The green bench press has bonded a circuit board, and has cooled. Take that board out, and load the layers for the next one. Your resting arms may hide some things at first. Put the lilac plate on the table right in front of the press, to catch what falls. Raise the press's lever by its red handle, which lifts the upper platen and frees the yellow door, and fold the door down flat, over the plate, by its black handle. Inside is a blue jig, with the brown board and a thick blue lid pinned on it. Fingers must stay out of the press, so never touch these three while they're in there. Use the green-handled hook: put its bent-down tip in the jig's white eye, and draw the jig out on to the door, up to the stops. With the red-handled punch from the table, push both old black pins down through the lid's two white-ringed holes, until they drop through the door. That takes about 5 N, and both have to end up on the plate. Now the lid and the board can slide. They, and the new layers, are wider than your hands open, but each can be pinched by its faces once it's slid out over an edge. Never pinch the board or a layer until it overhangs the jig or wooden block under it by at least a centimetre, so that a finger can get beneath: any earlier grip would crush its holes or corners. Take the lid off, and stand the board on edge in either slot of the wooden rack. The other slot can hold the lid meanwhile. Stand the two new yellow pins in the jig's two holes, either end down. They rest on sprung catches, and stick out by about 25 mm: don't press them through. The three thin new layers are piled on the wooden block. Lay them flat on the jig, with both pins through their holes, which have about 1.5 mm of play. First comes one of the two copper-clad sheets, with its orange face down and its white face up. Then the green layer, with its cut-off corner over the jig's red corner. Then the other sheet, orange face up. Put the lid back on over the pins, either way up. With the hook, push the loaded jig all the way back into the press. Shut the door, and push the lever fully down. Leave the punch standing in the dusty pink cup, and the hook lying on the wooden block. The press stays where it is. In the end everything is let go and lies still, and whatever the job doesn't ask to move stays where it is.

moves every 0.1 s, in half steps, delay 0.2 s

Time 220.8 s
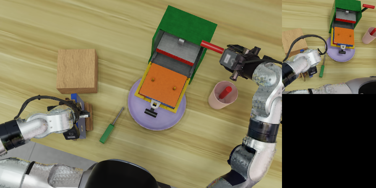C575 R554675327465569564467554423033e560662257 L453708298502593537599493514016e414654258

L516498483475486445490
L515496481468486445490
L517494482466486444490
L521492481462484445490
L523492480460484445490
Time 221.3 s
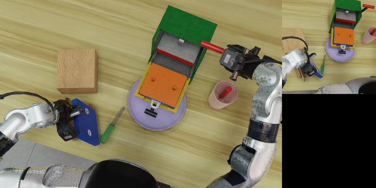C575 R554675327465569564467554423033e560662257 L455709295532592522588463530016e411661251

L524490482457484448490
L524488484457482448490
L526486488456482453490e505496524
L526484488457484455490
L525484492457486461490
